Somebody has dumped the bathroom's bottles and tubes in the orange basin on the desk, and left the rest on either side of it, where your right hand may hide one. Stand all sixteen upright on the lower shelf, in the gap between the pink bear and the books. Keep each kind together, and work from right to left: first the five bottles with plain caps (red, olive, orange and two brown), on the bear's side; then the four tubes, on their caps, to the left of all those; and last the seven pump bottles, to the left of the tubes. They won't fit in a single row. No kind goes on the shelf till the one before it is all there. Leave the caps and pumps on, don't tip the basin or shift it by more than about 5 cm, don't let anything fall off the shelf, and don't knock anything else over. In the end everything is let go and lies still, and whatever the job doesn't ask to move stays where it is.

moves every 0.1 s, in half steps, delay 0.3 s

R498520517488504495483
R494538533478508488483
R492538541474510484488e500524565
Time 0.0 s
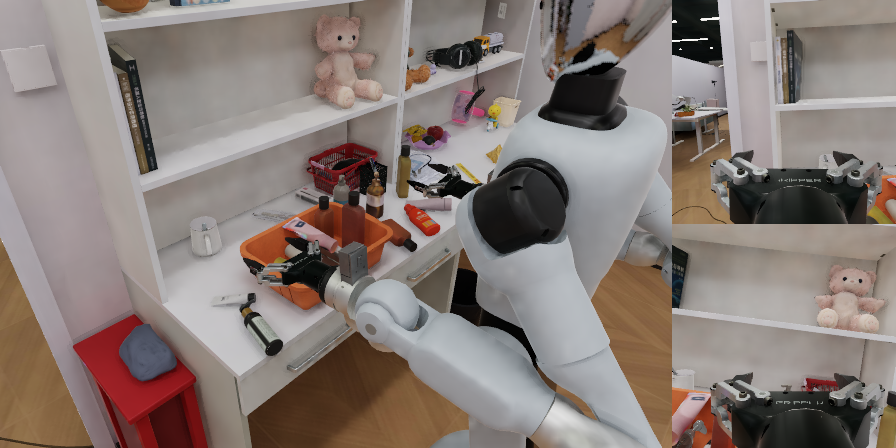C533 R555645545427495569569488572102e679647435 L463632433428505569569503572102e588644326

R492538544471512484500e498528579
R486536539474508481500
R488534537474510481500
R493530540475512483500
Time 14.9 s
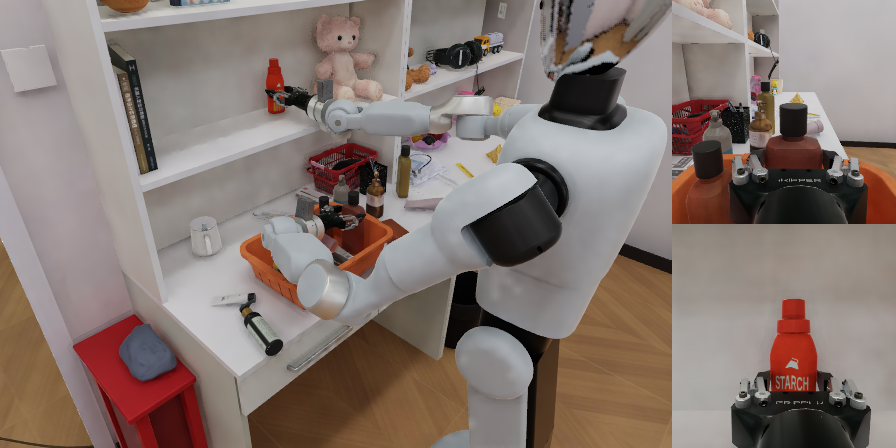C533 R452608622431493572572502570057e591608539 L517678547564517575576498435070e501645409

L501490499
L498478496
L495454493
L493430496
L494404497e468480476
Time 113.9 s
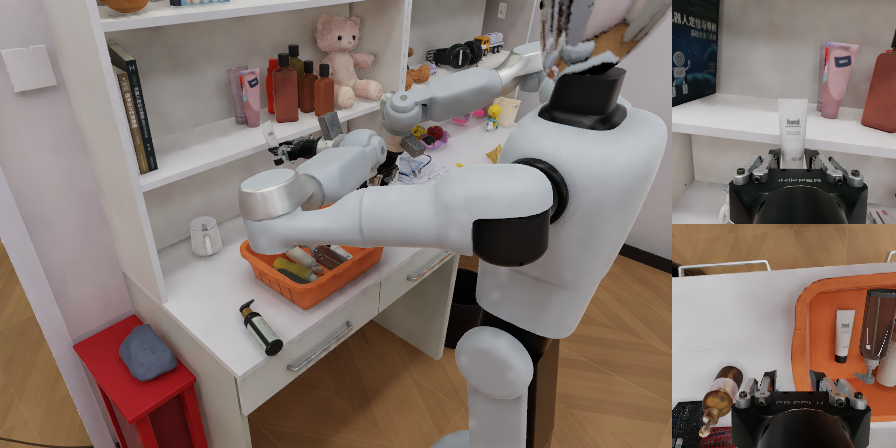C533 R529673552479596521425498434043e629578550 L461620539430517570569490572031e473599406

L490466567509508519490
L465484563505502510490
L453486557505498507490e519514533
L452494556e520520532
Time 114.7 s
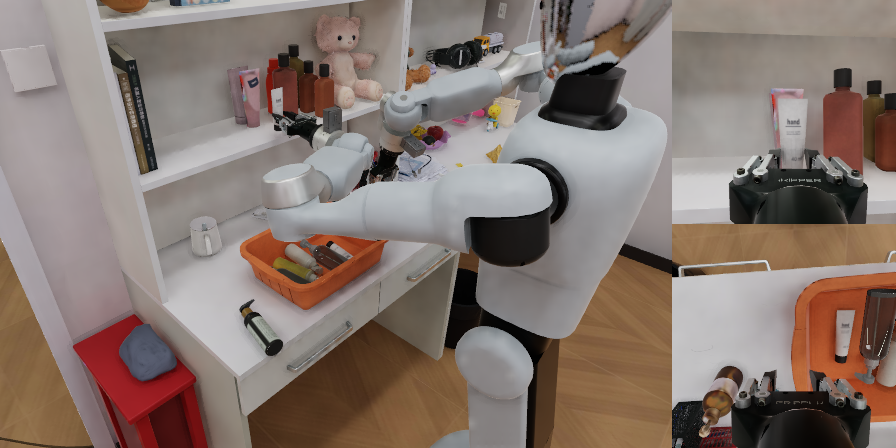C533 R529673552479596521425498434043e629578550 L458610565437492577577499563031e480603420

L473504524
L475504518
L481504515e510514509
L484506512e509514508
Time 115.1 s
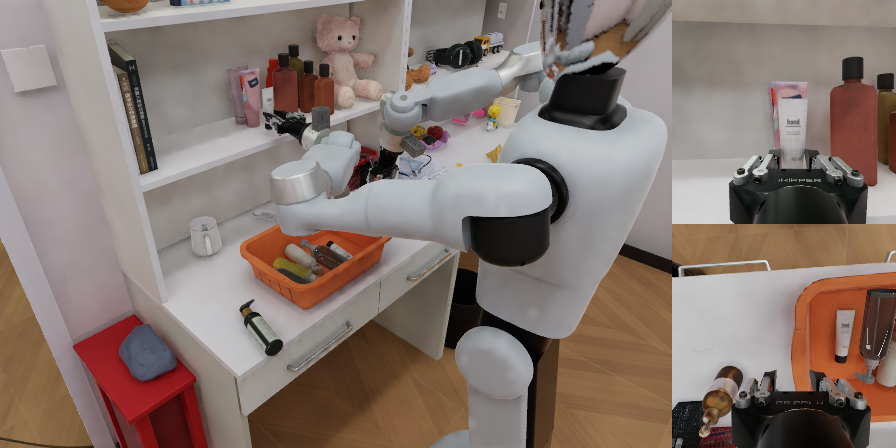C533 R529673552479596521425498434043e629578550 L452611571436492577577499564031e483604424

L489504506
L492502506
L495506506
L495508506
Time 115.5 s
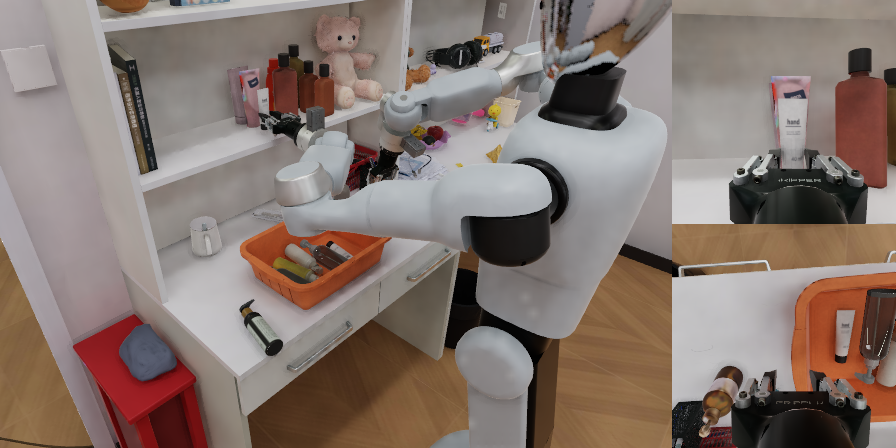C533 R529673552479596521425498434043e629578550 L449613574436492576576499564031e485605426

L494510503
L497510503
L499506501
hold
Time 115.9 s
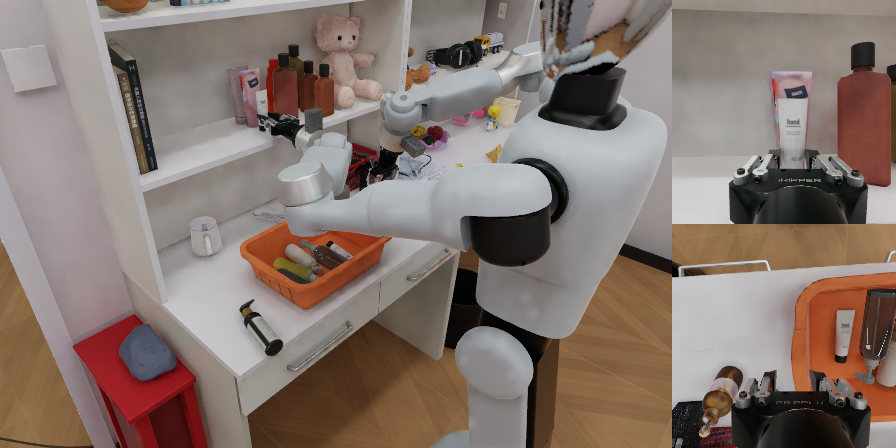C533 R529673552479596521425498434043e629578550 L448614575436492576576499564031e486606427

hold
hold
L500502500500500500526
L500502500500500500526
L500502500500500500522
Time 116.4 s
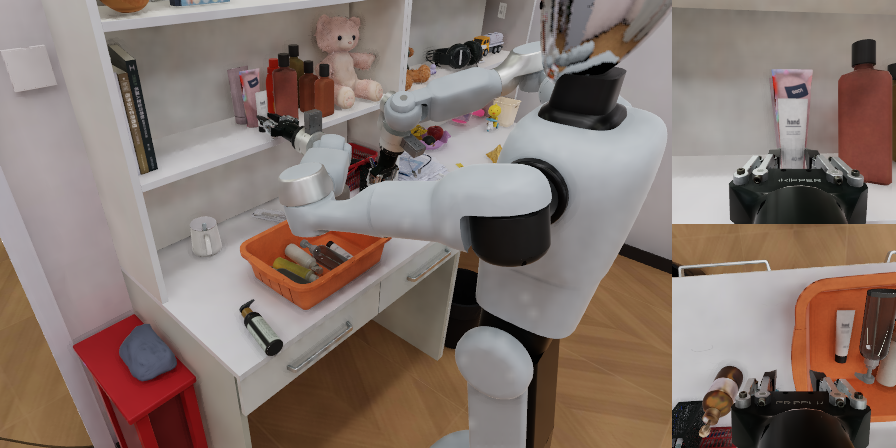C533 R529673552479596521425498434043e629578550 L448615575436492576576499565031e486606427

L500498500500500500507
hold
hold
hold
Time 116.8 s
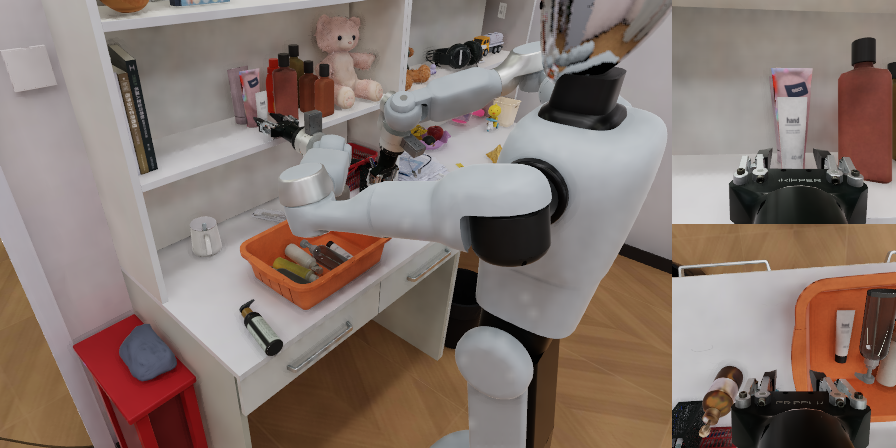C533 R529673552479596521425498434043e629578550 L448615575436492576576499565055e485606427

L520496478
L539494454
L535496467
L542500468
L546498453
L554500447e482522457
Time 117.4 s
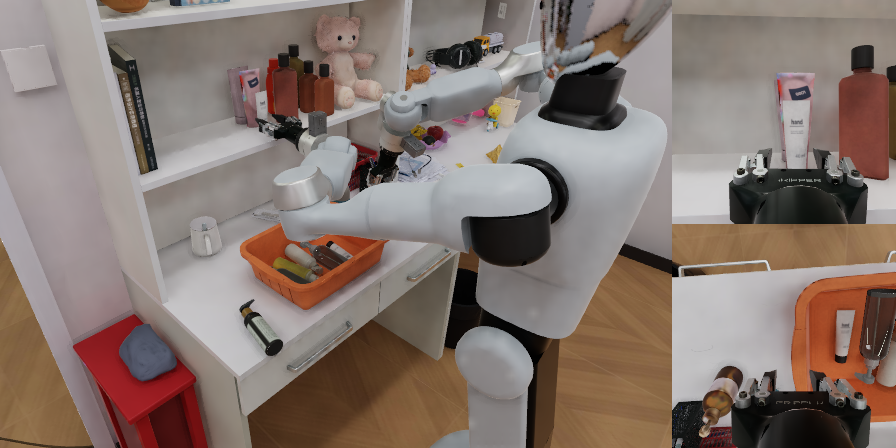C533 R529673552479596521425498434043e629578550 L452615569435492576576499565055e483607422

L544498470e493522472
L532508462496504496500
L524512444490502493500
L529518432487502491500
